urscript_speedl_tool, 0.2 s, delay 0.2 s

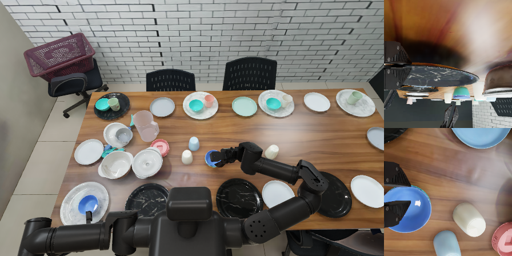R 134 1144 504, -32 93 18, -14 -23 96, 24. L -370 1214 197, 86 32 39, 30 -95 13, 5. Camera 1273, -1 84 55, 100 1 0

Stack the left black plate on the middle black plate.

speedl(in_tool([0.017, 0.011, -0.050, 0.00, 0.00, 0.00]), a=5) # right
rq_move(198) # right
speedl(in_tool([0.000, 0.048, -0.016, -0.09, -0.02, 0.02]), a=5) # left
rq_move(255) # left
